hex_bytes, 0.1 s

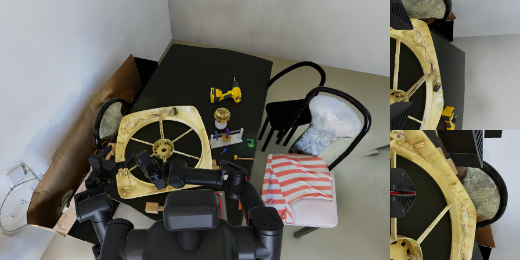R -313 1079 561, -55 54 64, 77 4 64, 5. L -375 965 571, 25 27 93, 97 -2 -25, 108. Camera 1185, -1 82 57, 100 2 0

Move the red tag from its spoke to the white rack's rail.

7FC802801800800800FFF800800800800800800000
